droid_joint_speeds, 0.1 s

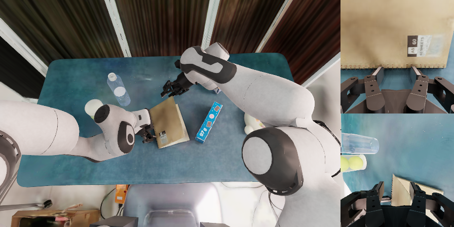R joints -10 50 28 -86 26 123 -72, 641 35 99, -23 65 -73, 28 -67 -69, 45. L joints 36 33 -46 -145 -15 178 39, 477 102 21, 14 -40 -91, -95 -32 0, 50. Camera 199 -22 869, 41 4 -91, 7 -100 -2

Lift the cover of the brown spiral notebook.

[-0.02, -0.04, 0.05, -0.04, 0.03, 0.01, 0.01, 0.47, 0.00, 0.00, 0.00, 0.00, 0.00, 0.00, 0.00, 0.41]
